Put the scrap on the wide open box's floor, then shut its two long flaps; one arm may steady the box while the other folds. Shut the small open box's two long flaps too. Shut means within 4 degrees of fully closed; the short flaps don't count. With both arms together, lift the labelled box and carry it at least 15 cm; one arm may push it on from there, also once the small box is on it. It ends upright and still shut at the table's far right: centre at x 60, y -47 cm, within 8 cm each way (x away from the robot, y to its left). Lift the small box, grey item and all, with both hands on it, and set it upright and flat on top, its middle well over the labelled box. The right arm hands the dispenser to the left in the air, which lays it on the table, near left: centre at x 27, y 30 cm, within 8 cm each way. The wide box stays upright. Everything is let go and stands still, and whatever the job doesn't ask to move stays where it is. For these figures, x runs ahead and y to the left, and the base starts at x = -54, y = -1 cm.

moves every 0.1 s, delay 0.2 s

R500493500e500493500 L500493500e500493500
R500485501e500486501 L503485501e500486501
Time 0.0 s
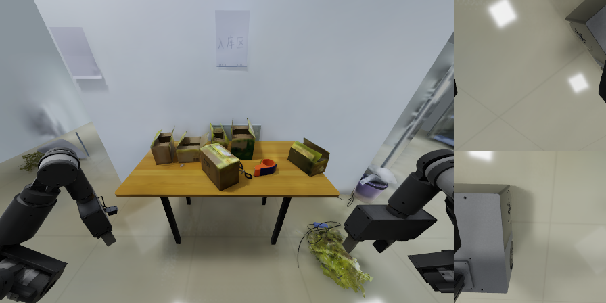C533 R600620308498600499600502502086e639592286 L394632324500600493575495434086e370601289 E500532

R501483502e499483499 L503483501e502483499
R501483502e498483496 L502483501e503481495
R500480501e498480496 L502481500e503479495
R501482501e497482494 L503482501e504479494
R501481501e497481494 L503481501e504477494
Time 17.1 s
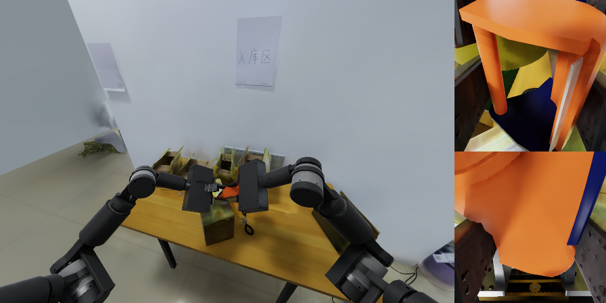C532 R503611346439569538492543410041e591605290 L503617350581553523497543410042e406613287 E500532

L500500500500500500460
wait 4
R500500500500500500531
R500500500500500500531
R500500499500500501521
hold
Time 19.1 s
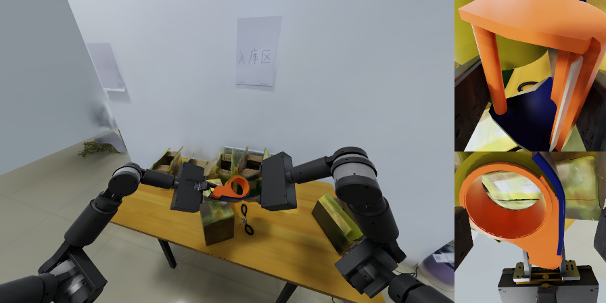C532 R524601341443571541482538409071e599603291 L493612346582553522499539408042e398613286 E500532

R561514504490519501500 L439496492490493494490
R561514504491519501500e516511490 L440509494491492494490
R560514503491520501500e514510490 L442519496491492493490
R559514503492521502500 L448530500492492494490
R561514504493520502500 L452539503493492494490
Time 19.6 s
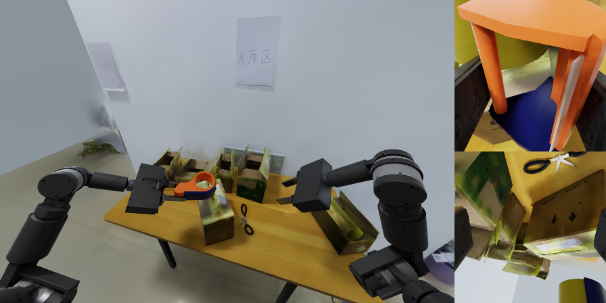C532 R557608343457578545449520416071e611608287 L461609343585546525516522404042e380617275 E500532

R561514504493520502514 L458546504494493494490
R560514503493521502514 L463549506494493494490
R560514503494521502500 L468553507494494494490
R561514504495521501500 L472554508495494495490
R561514504496522501500 L476554509496494495490
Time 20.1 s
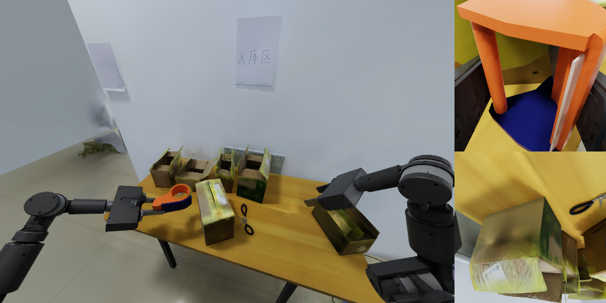C532 R589616345472583548420507441085e622611280 L437632345586540532531508405042e374624258 E500532

R562514503497522502500 L478555511497495495490
R558513503497521502500 L484549508497496496490
R556512503498520502500 L490542505497497497490
R539508502499514502500 L495529503
R524506500499509501500 L499518501
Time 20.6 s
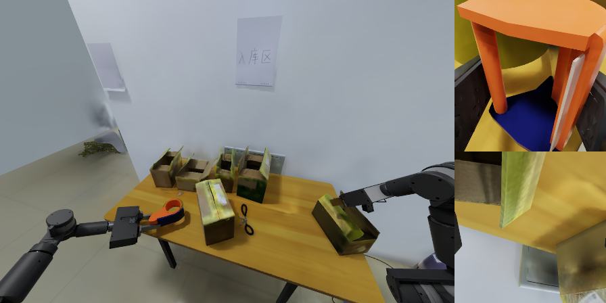C532 R621623347489586550403501477085e632613273 L425661349586536537539499408042e376626256 E500532

R512503500500504500500 L500510500
R503500500 L500505500
Re496500502 L500502500500500500532
L500500500500500500532
L500499500500500500522
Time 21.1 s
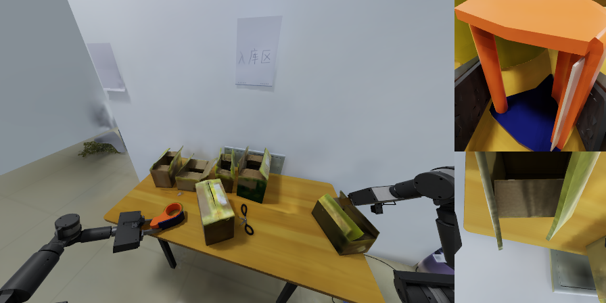C532 R631626348494587550401500489085e634614270 L425668349586534537540499408046e377626258 E500532

hold
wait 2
L496497497
L490494495
L480487491
L471481488
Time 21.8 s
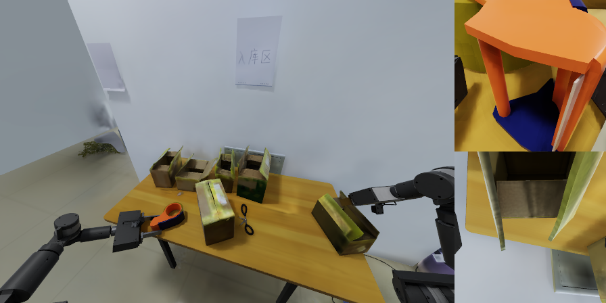C532 R631626347494587550401500489085e634614271 L424667349586534537540499408073e377625258 E500532

L479468491
L489456495e493498492
L495466497e498499497
L499478499
L500489500
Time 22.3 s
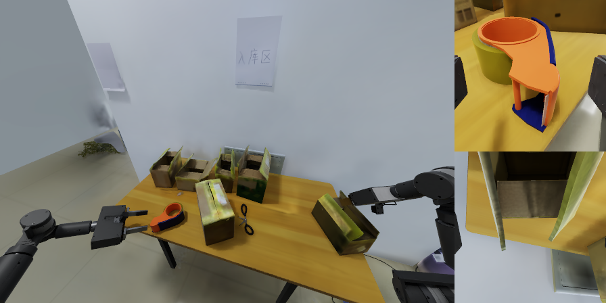C532 R631626348494587550401500489085e634614271 L414651346586534538540499408073e371624254 E500532

L500497500
hold
hold
R500504500
R501509500
R500518500
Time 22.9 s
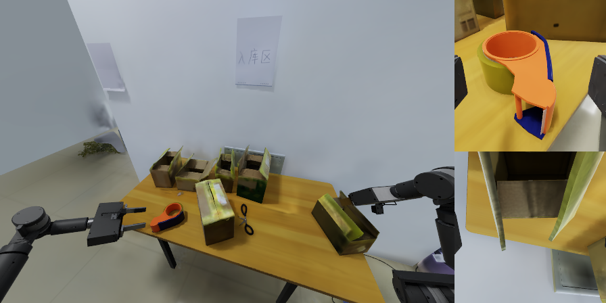C532 R631626348494586550401500489085e634614270 L414647345586534538540499408073e371624254 E500532

R500526501
R500522500499501500478
R499514499499501500478
R497510500500500500473
R497508500500500500478
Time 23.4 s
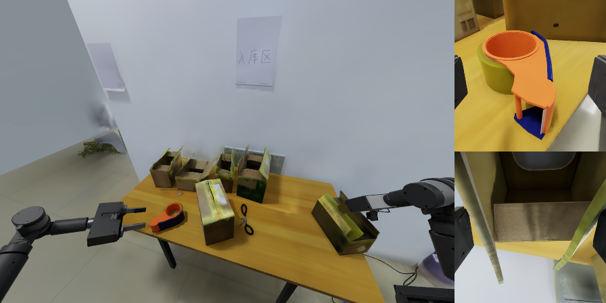C532 R631635348495587550401500489068e633619265 L414647345586534538540499408073e371624254 E500532

R497509499500500500483
R497510499500500500488
R498511500500500500494
R498511500
R499510499
